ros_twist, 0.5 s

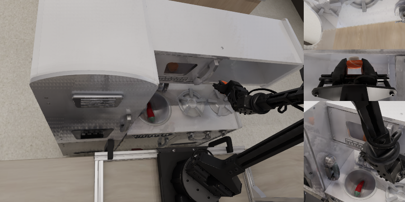R 275 -186 243, 74 -30 -60, 31 95 -10, 27. Camera -10 250 729, 40 -31 -86, -9 -95 30

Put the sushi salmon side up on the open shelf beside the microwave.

twist: {linear: {x: 0.080, y: -0.029, z: 0.011}, angular: {x: 0.04, y: -0.20, z: -0.10}}
gripper: {position: 0.000}
